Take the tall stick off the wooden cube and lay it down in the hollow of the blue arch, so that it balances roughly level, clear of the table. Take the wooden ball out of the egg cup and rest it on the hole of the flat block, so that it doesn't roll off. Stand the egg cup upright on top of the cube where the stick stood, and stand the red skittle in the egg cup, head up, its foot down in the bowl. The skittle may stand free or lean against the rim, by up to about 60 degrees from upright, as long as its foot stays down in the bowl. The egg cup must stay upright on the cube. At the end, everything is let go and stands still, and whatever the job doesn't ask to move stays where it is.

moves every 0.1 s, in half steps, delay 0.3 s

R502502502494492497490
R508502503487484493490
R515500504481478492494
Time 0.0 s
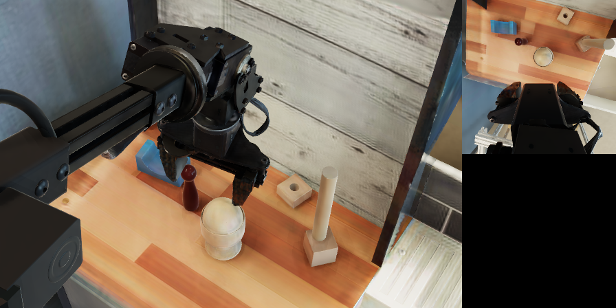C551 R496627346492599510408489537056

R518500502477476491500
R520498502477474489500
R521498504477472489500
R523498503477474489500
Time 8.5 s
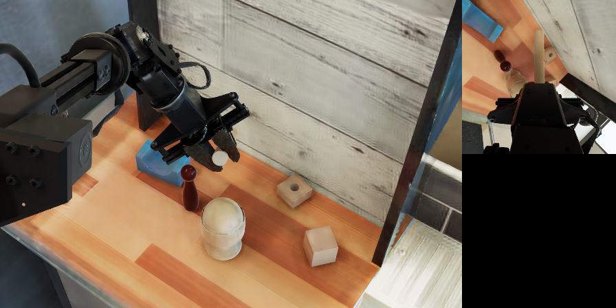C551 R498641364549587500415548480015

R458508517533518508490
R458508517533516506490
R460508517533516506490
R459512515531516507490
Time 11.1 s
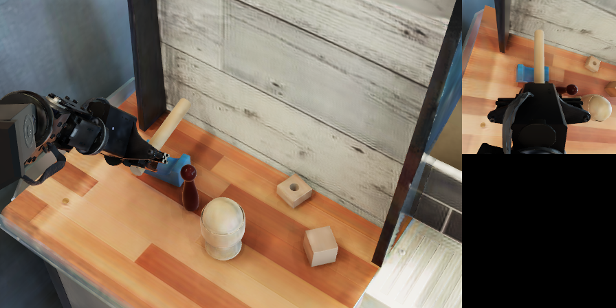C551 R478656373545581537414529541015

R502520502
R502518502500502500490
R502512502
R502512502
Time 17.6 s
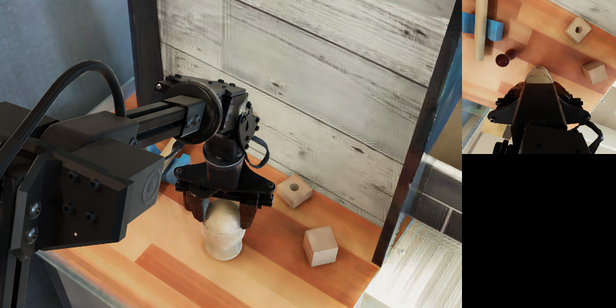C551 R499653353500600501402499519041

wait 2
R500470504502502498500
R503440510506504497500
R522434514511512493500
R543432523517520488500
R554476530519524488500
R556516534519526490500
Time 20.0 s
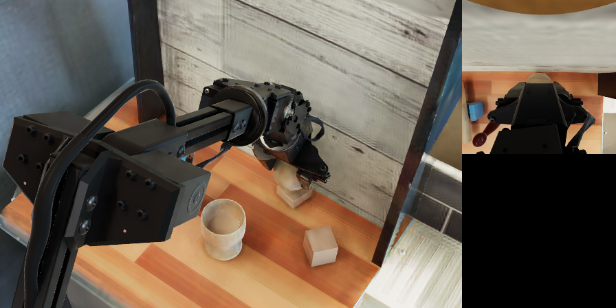C551 R518654370520593531418499557041

hold
hold
hold
hold
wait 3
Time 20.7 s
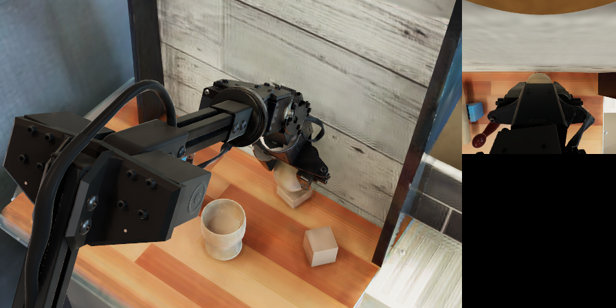C551 R518654370520593531418499557041

R506508499500500498500
R510514501
R510516503
R510516503502502500500
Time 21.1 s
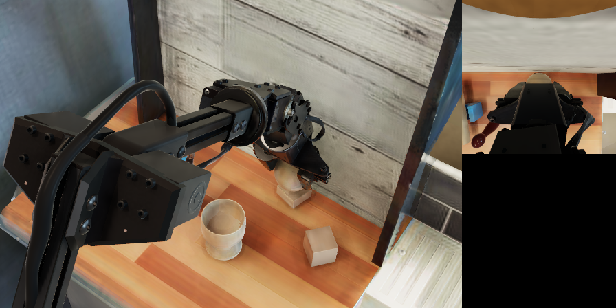C551 R518654370521593531418500557041

R508514503
R511510507
R505502507504500500516
R501496508504500498516
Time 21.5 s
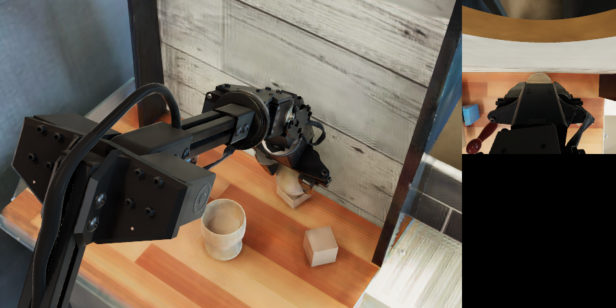C551 R518657370520593529418500557041

R501498506502500500511
hold
hold
hold
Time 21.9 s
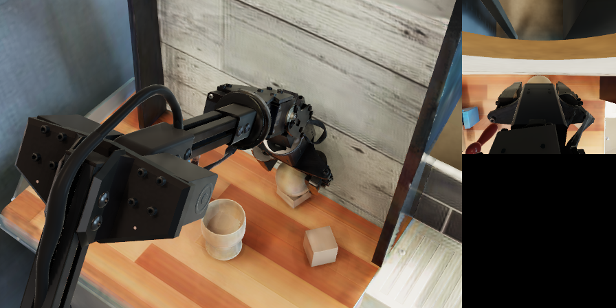C551 R519657371521593530418500557055

hold
R502474500
R504446498498496502500
R476450487489484505500
R453458477485476508500
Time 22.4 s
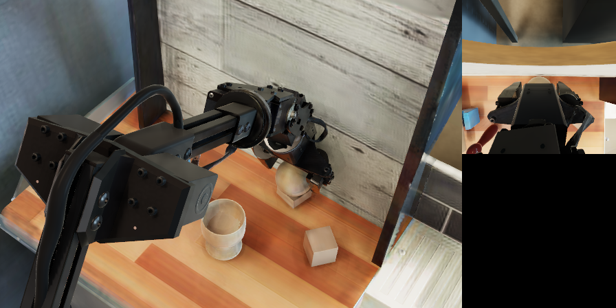C551 R519656371521593530418500557055

R460476482489484507500
R457490473485484508500
R447494460479476510500
R440492454477474513500
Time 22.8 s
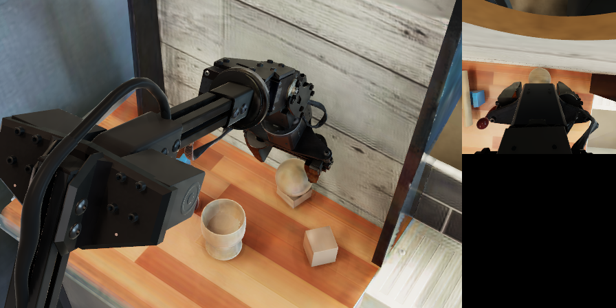C551 R516648368515596524412502548055

R443490458479474510500
R465494474487484508500
R467498478489486507500
R467500476487484508500
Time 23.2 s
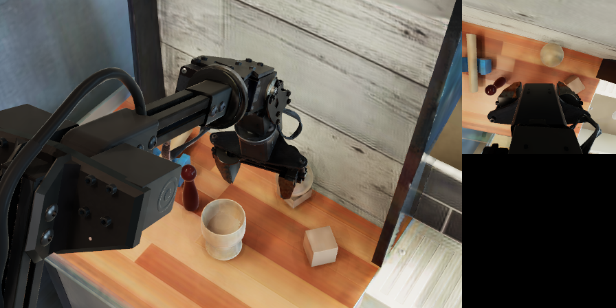C551 R506648359506599511405502532055

R469500479489488507500
R479510488494492505500
R489518491494494503500
R491520493494496503500
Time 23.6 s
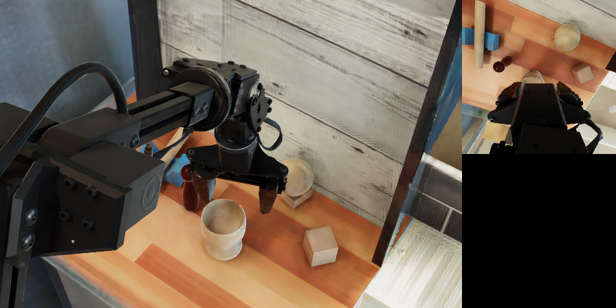C551 R501648355501600503403501523055

R492514497
R492518497496496502500
R494514497
R498502500500500500500
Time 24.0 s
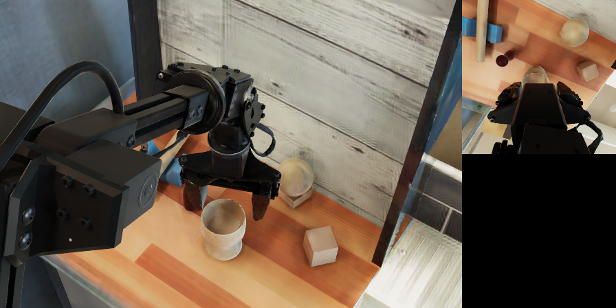C551 R500649354500600501402500521055

R502490504504500500500
R502492504
hold
hold
